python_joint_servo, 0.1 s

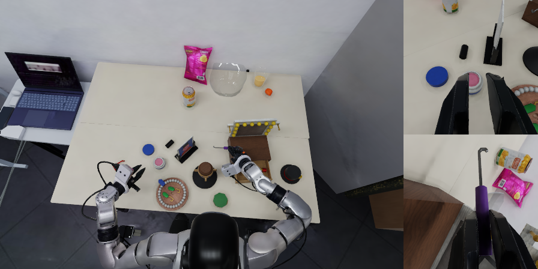R joints -63 -62 64 -17 -27 18 29, 378 -71 133, 71 43 -56, 32 51 80, 12. L joints 17 58 48 -20 -45 44 -53, 257 284 173, 77 -47 -42, -52 -85 0, 16. Camera 56 42 1001, 40 2 -92, 7 -100 1
right.servo_j([-1.098, -1.087, 1.109, -0.298, -0.468, 0.306, 0.513])
right.gripper.move(0.012)
left.servo_j([0.293, 1.007, 0.844, -0.347, -0.793, 0.773, -0.921])
left.gripper.move(0.016)

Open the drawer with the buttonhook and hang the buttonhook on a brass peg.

right.servo_j([-1.258, -1.043, 1.170, -0.129, -0.540, 0.115, 0.592])
right.gripper.move(0.000)
left.gripper.move(0.017)
